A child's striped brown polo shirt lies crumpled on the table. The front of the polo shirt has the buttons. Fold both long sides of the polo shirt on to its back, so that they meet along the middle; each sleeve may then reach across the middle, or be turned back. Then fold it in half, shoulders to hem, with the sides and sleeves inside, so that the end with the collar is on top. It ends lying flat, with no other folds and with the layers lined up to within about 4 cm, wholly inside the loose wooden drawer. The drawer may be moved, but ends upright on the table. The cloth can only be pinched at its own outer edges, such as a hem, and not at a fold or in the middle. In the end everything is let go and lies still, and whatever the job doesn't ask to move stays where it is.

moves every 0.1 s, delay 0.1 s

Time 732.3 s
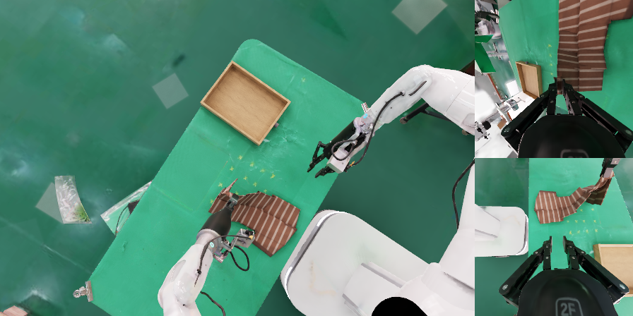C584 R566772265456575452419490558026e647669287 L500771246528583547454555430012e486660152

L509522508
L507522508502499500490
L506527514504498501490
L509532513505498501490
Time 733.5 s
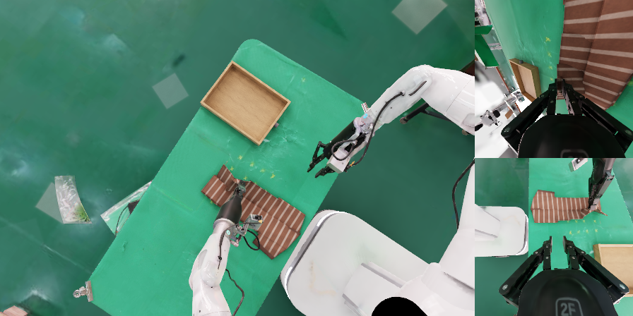C584 R566772265456575452419490558026e647669287 L506795257523578558456562435012e494684154

L502507503502500500490
L502508503
L503508502
L503505501500500500524
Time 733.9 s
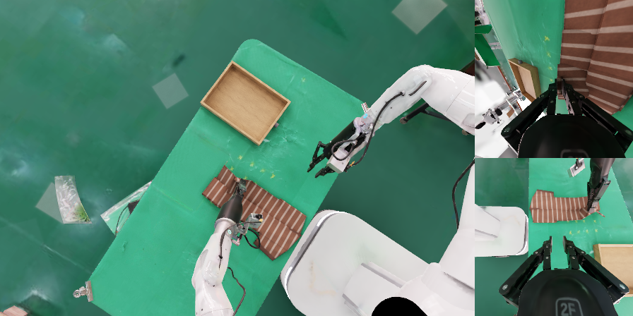C584 R566772265456575452419490558026e647669287 L506797259523577560455563436012e496687154

L503502499500500500524
L501501499500500500520
L499502498500500500505
L499502498
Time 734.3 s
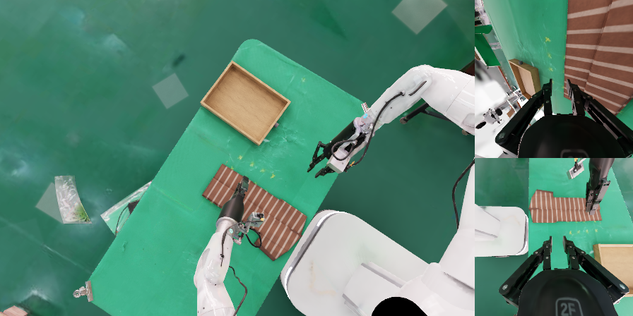C584 R566772265456575452419490558026e647669287 L507798259523576560455563437034e497688155

L501501498
hold
hold
hold
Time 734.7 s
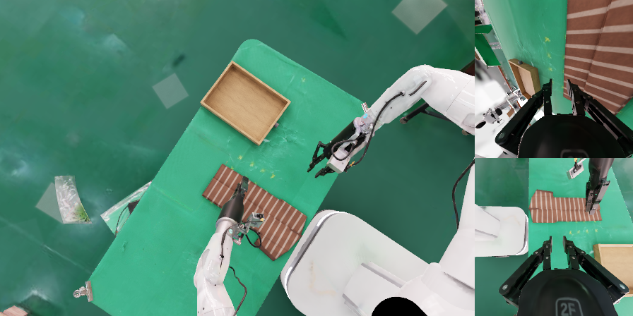C584 R566772265456575452419490558026e647669287 L507798259523576560456563437034e496687154

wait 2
L505496486494496497500
L510491473488493494500
L503490481492497498500
L500488483493497498500
L508488474489494495500
